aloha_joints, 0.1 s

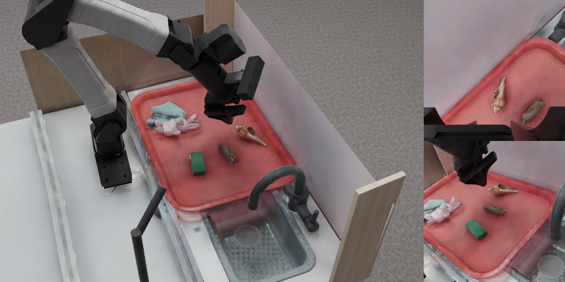R joints -10 70 40 -24 -2 32, 285 -20 95, 59 -6 -80, -54 -77 -34, 54. Camera -11 -872 904, 20 68 -71, 96 -28 0
[-0.174, 1.216, 0.699, -0.420, -0.040, 0.550, 0.72]

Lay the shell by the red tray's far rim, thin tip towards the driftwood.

[-0.179, 1.214, 0.666, -0.423, -0.047, 0.561, 0.71]
